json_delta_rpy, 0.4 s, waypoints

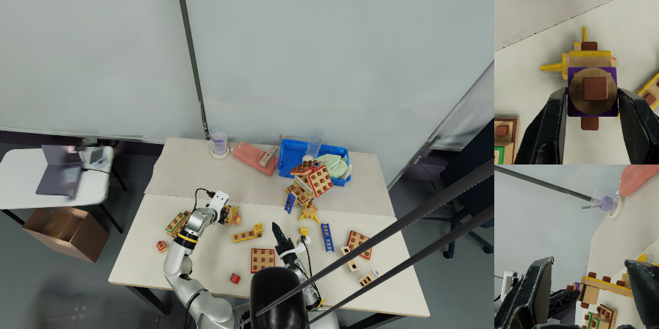R 315 -43 190, 93 36 2, 14 -31 -94, 50. L 395 156 154, 59 -31 -75, -48 -88 -2, 31. Camera -103 78 1016, 66 -1 -75, 2 -100 3

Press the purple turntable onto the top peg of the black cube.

{"right": {"position": {"x": -0.5, "y": 0.5, "z": 0.3}, "rotation": {"roll": 0.0, "pitch": 0.0, "yaw": 0.2}}, "left": {"position": {"x": -0.4, "y": -0.9, "z": -9.8}, "rotation": {"roll": 0.4, "pitch": 0.7, "yaw": -0.5}, "grip": 0.00}}
